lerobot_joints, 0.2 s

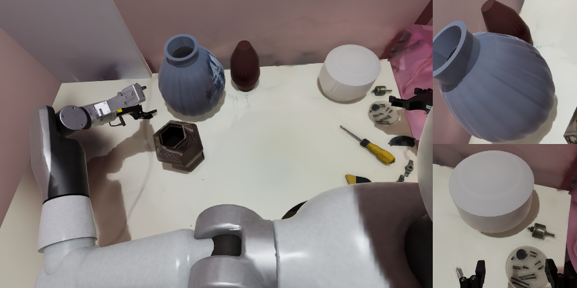R joints -12 60 0 -129 74 46 -24, 431 -249 181, 73 24 -64, 31 -95 0, 69. L joints 25 71 -31 -80 -17 -15 -61, 427 509 212, 64 -42 -65, -77 -35 -53, 69. Camera 5 206 844, 39 12 -91, 3 -99 -11
{"right_j1.pos": -11.7, "right_j2.pos": 60.4, "right_j3.pos": 0.3, "right_j4.pos": -129.1, "right_j5.pos": 73.8, "right_j6.pos": 45.6, "right_j7.pos": -24.1, "right_grip.pos": 100, "left_j1.pos": 25.5, "left_j2.pos": 71.2, "left_j3.pos": -30.8, "left_j4.pos": -79.9, "left_j5.pos": -17.0, "left_j6.pos": -15.3, "left_j7.pos": -61.2, "left_grip.pos": 100}

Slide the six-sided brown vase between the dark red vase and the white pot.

{"right_j1.pos": -11.7, "right_j2.pos": 60.4, "right_j3.pos": 0.3, "right_j4.pos": -129.1, "right_j5.pos": 73.8, "right_j6.pos": 45.6, "right_j7.pos": -24.1, "right_grip.pos": 100, "left_j1.pos": 19.8, "left_j2.pos": 75.3, "left_j3.pos": -19.7, "left_j4.pos": -70.0, "left_j5.pos": -20.3, "left_j6.pos": -23.0, "left_j7.pos": -59.6, "left_grip.pos": 100}
